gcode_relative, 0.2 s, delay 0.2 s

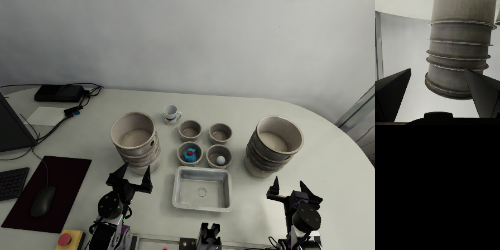R 235 -320 196, 96 -19 -20, 18 98 -7, 85. L 234 257 227, 99 -12 -8, 12 99 -6, 84. Camera -73 48 885, 62 4 -78, 8 -100 1

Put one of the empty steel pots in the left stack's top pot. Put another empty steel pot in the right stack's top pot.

T1 G91 G1 X6.5 Y18.1 Z-4.8 A5.5 B5.7 C-0.3 S64.7
T2 G91 G1 X2.0 Y-11.7 Z1.5 A-4.0 B7.2 C0.1 S64.0
